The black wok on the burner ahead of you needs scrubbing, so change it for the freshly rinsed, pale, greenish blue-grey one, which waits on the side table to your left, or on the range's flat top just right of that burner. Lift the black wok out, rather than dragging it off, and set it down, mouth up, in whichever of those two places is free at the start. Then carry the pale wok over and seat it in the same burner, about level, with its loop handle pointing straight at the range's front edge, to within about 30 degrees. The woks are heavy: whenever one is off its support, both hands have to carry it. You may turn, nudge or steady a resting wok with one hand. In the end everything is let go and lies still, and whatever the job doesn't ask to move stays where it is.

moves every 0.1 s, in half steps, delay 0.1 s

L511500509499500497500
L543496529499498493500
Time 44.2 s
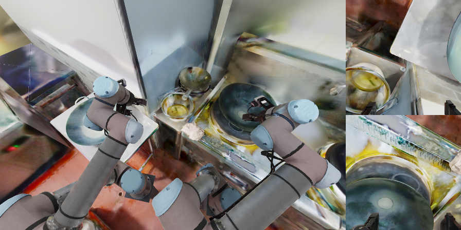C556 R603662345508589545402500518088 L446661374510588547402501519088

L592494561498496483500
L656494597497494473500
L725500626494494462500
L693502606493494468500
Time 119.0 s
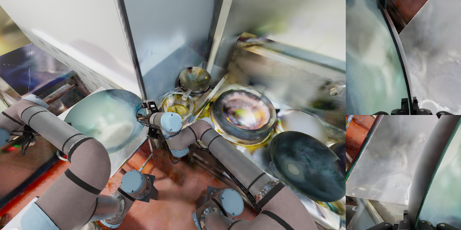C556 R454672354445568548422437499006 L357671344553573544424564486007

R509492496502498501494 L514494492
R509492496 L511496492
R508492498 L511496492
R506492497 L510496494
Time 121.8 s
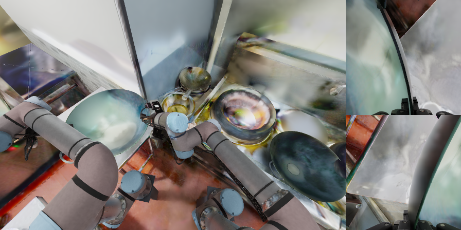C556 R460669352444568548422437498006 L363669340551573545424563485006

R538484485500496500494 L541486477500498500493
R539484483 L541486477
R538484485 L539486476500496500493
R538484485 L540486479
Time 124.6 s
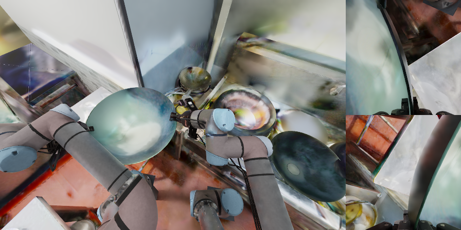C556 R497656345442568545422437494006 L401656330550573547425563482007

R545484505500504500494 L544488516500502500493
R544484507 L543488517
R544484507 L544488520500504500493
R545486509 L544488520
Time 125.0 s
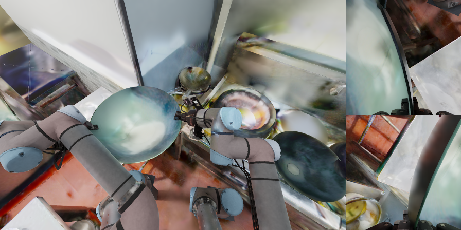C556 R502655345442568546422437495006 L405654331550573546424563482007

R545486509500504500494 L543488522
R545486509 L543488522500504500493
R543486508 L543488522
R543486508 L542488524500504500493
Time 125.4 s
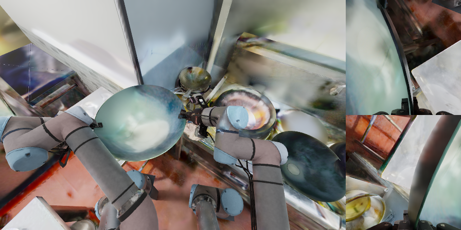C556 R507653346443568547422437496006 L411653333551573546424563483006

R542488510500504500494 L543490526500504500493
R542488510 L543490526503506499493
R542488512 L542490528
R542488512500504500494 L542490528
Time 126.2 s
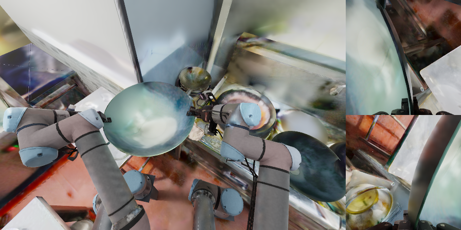C556 R518651349445568549422438499006 L421651339552573544424563486007

R541490514502504501494 L541492530500506500493
R541490514502506501494 L541492530
R539492513 L540492531
R541492514 L540494531500506500493
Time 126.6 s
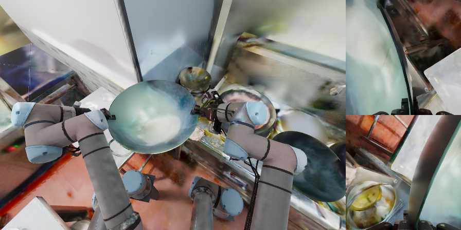C556 R523650350446568550422437500006 L426650343553573543424563487007

R541492514500504500494 L540494531
R540492515 L540494531
R540492515499504502494 L538494530502504501493
R540492515 L540494531502504501493
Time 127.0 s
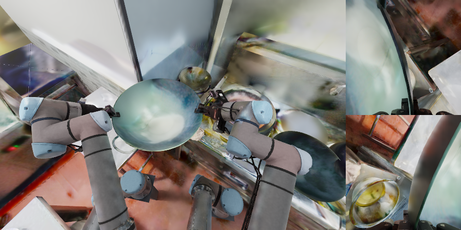C556 R528649352447568551422438501006 L430649346554573542423563489007

R540492515499504502494 L540494531502506501493
R540494515 L540494531
R540494515499506502494 L540496531
R540494515 L540496531500504500494
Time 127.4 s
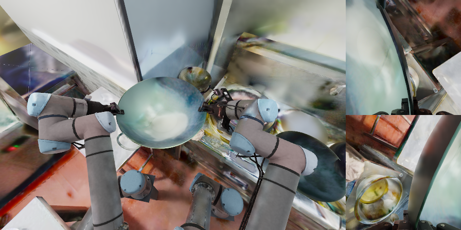C556 R533648354448568552422437503006 L435648349555573541423563490006

R540496515 L540496531
R539496517500504500494 L540496531500504500494
R539496517 L540496531
R539496517500504500494 L539496533500506500494
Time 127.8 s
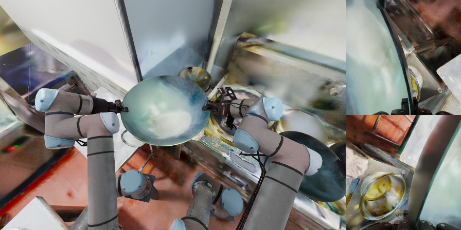C556 R537648355449568553422437504006 L440648353555573540423563492006

R539496517 L540496534
R539496517499504502494 L540498534
R539496517 L541498532500504500494
R540498515499504502494 L541498532
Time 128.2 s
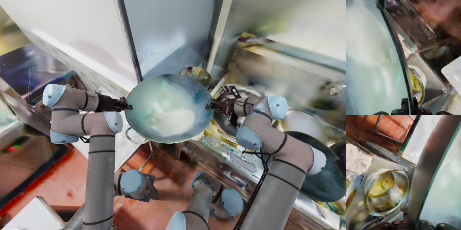C556 R542648357450568554422438505006 L445648356556573539423563493006

R540498515 L541498532500504500494
R540498515499504502494 L541498532
R539498517500504500494 L540498534500506500494
R539498517500504500494 L541500532
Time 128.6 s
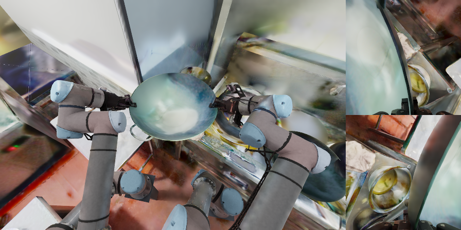C556 R547648359450568554422438507006 L450647360557573538423563494006

R539498517 L541500532
R540500518500504500494 L541500532
R541500516 L542500531502504501494
R541500516501504503494 L542500531
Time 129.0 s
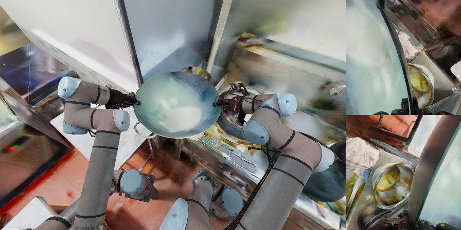C556 R552648361452568555422438508006 L454647363557573537422563495006

R541500516 L542502531
R541500516501504503494 L542502531500504500494
R540500518 L541502532
R540500518 L542502531
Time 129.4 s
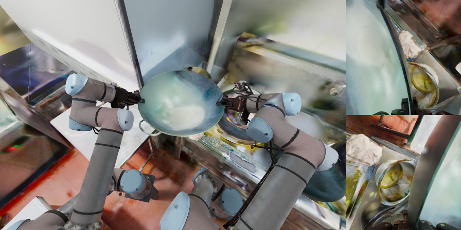C556 R558648363452568556423437509006 L460648367558573536422563497006

R540502518500504500494 L542502531500504500494
R540502518 L543502529
R541502516 L543502529
R543502517 L546502528
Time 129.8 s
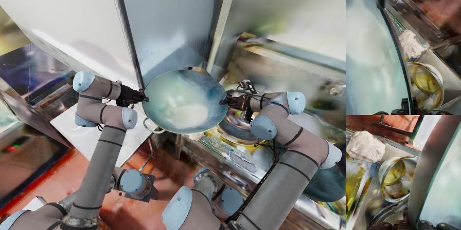C556 R562648365453568557423437510006 L464648370558573535422563497006

R543504517499502502494 L546502528503502499494
R543504517 L546504528
R541504516499502502494 L543504529503504499494
R541504516 L544506527
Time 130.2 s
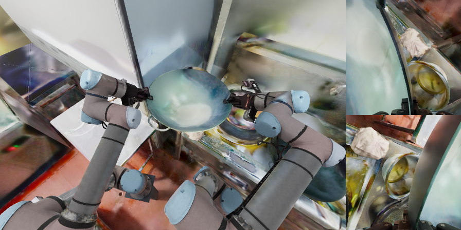C556 R567649367453568557423438511006 L470649372559573535422563498006

R541506516 L544506527
R544506516500502500494 L545506525
R544508516 L546506524
R544508516 L546506524
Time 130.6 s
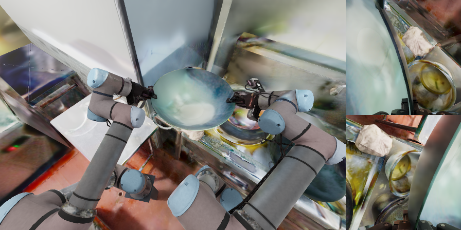C556 R573649369454568557423438512006 L475650376559573535422563500006

R544508516499502502494 L546506524
R546508517 L548506525500502500494
R544508516 L548508525
R544508516 L546508524
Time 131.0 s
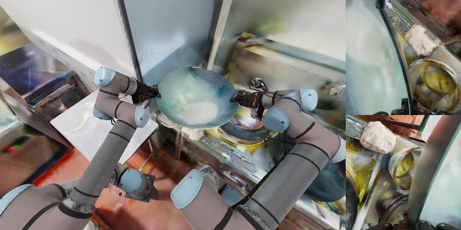C556 R577650370454568558423438512006 L480650378559573534422563500006

R544508516 L547508522
R546508517500502500494 L547508522
R546510517 L548508520
R546510517 L548508520
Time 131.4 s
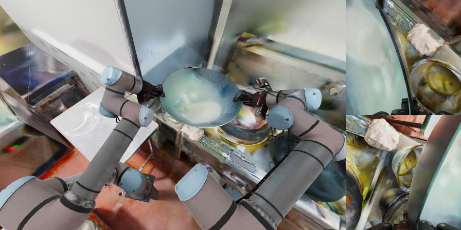C556 R583651372454568558423437513006 L485652380559573534422563500006

R546510517 L548508520
R547512515 L548510520
R547512515 L548510520
R547512515 L549510519
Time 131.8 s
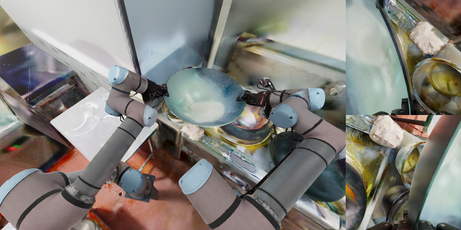C556 R589653374455568558423438513006 L492653382559573534422563500006

R547512515 L548512518
R547512515 L548512518
R545514514 L548512518
R547514515 L548512518
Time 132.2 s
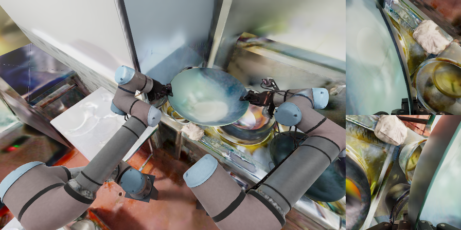C556 R594654376455568558423438513006 L497654384559573534422563500006

R547514515 L548512518
R547514515 L548512516
R547514515 L548512516
R547514515 L548514516
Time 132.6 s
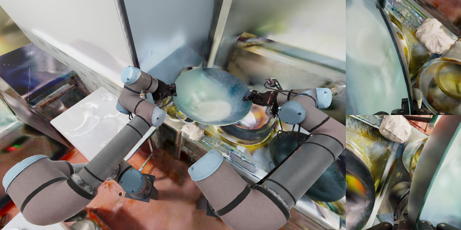C556 R599656377455568558423438513006 L502656386559573534422563500006

R547514515 L548514516
R545516514 L547514515
R545516514 L548516513
R545516514 L548516513
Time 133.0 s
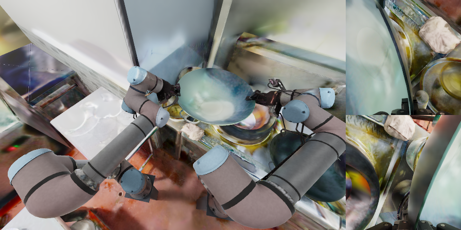C556 R605658379455568558423438513006 L508658387559573534422563500006

R547516515 L548516513
R547516515 L548514513
R547516515 L548514513
R547516515 L548514513
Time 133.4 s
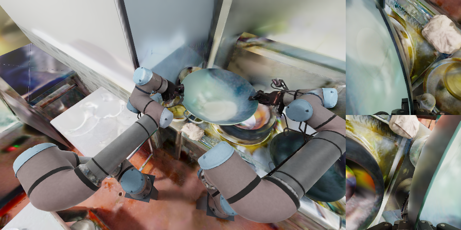C556 R611660381455568558423438513006 L513660388559573534422563500006

R547516515499498502494 L548514513
R547518515 L548514513
R545518514 L548514513500498500494
R545518514 L548514513
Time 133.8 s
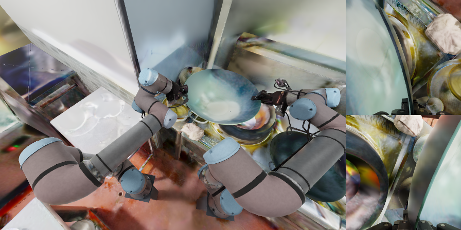C556 R616661382454568558423437512006 L519662389559573534422563500006

R545518514 L548514513
R545518514 L548514513
R545518514500498500494 L548514513503498499494
R545518514 L546516512
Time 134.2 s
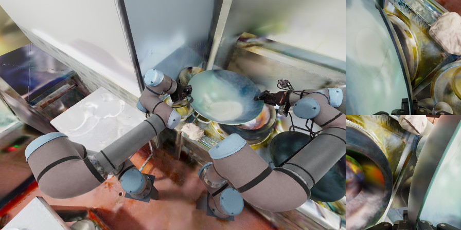C556 R621663384454568558423437512006 L523664390559573534422563500006

R545520514 L546516512
R545520514 L546516512501496498494
R545522514 L546518512
R545522514499498502494 L547518510
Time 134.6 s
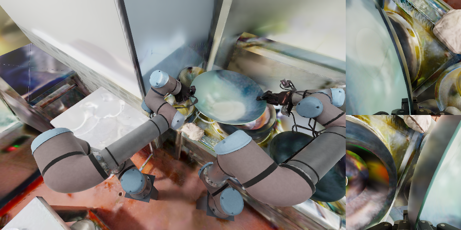C556 R626665385454568557423438512006 L529666392559573535422563499006

R545520514 L547518510
R545520514 L547516510
R545520514 L546516512
R545520514500498500494 L546516512
